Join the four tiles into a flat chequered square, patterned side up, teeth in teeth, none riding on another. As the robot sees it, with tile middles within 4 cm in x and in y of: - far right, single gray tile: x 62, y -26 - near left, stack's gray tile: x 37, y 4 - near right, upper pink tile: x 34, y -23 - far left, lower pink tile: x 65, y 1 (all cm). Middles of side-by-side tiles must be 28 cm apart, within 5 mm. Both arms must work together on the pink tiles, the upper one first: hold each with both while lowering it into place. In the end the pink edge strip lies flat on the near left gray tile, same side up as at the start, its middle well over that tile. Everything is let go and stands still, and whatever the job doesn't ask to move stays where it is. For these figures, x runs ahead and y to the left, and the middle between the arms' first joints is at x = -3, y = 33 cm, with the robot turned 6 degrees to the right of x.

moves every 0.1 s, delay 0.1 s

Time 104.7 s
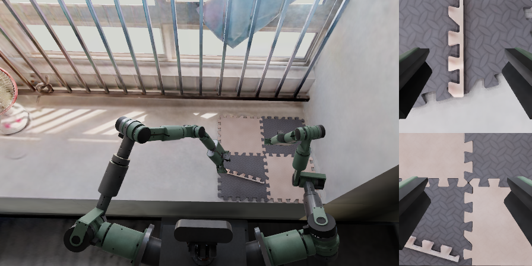C560 R597798405497593537600505496060e618790349 L534815378543589487470501405059e442692361

hold
hold
hold
hold
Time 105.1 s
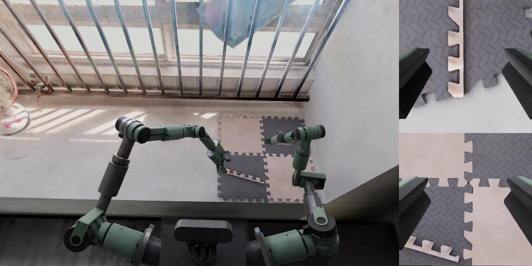C560 R597798405497593537600505496060e618790349 L534815378543589487470501405059e442692361

hold
hold
hold
hold
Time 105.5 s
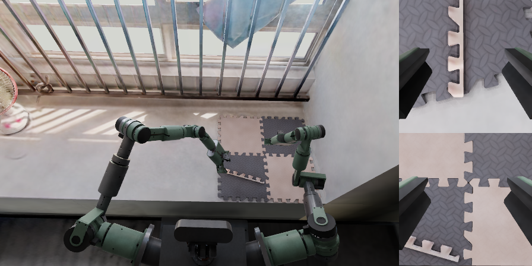C560 R597798405497593537600505496060e618790349 L534815378543589487470501405059e442692361

done
